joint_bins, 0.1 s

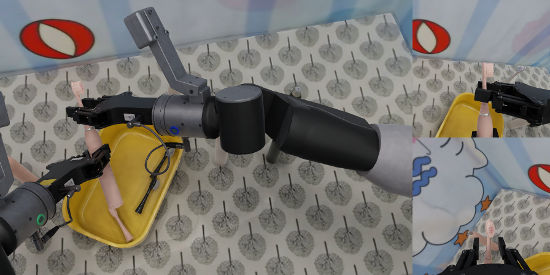R joints 50 17 -67 -94 97 21 -23, 454 212 228, 39 84 -37, 57 -54 -62, 29. L joints -78 92 101 -131 -113 16 15, 395 209 186, 61 -46 -64, -21 -88 43, 24. Camera 126 87 837, 37 -8 -93, -20 -98 0

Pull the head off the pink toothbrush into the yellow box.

128 128 128 129 128 128 128 0 128 128 128 128 128 128 128 0
